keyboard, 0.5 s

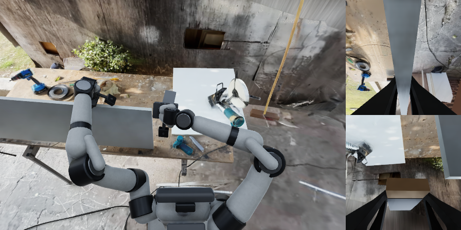R -31 692 513, 3 72 69, -100 -5 8, 55. L -396 713 546, -35 93 2, -6 0 -100, 17. Camera 1149, 0 82 57, 100 0 0

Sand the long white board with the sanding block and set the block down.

R> a58 r4 s10 i1 q6 l1 x41 L> x17
